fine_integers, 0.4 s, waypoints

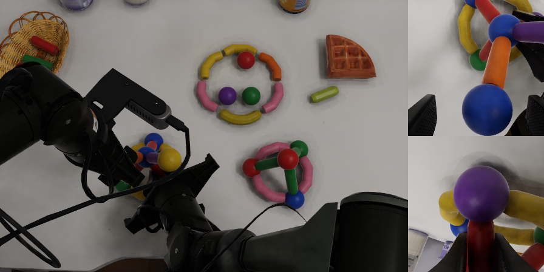R 222 82 49, 68 30 -67, -59 77 -25, 17. L 212 152 162, 9 -5 -99, -60 -80 -1, 63. Camera -2 4 805, 36 1 -93, 2 -100 -1
22155,8217,4941,-8552,21415,407,1702,21170,15238,16240,29556,-9859,1625,6344

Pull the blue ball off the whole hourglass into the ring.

22154,8239,4949,-8554,21422,424,456,21161,15033,16141,29525,-9773,1575,6424
